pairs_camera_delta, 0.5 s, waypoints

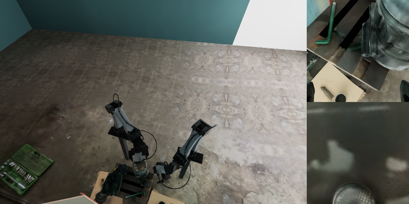R -105 429 1252, 7 88 47, -98 14 -12, 98. L 22 523 1181, -73 56 38, -26 -75 61, 93. Camera 1324, 0 -65 -76

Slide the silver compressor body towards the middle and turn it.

R: position x=+0 y=+0 z=+0 | L: position x=+2 y=-39 z=+14 rotation rx=-3.5 ry=-6.7 rz=+6.6 grip=-1
